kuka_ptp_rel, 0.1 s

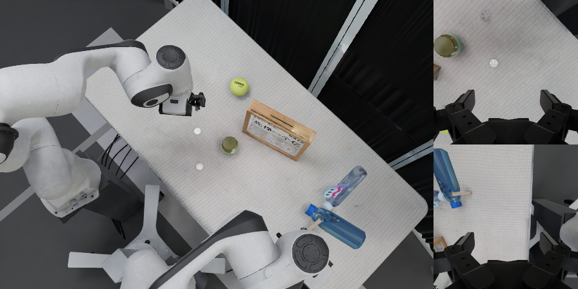R joints -7 -44 -13 -148 -8 106 30, 303 -381 344, 1 1 -100, -100 0 -1, 85. L joints -15 -15 0 -148 -1 133 78, 403 136 206, -1 -1 -100, -67 74 -1, 85. Camera 175 -276 1430, 18 19 -97, 73 -68 0

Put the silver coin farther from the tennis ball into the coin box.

L: PTP_REL {A1 -0.31, A2 1.37, A3 -0.06, A4 0.26, A5 0.04, A6 1.18, A7 1.54}
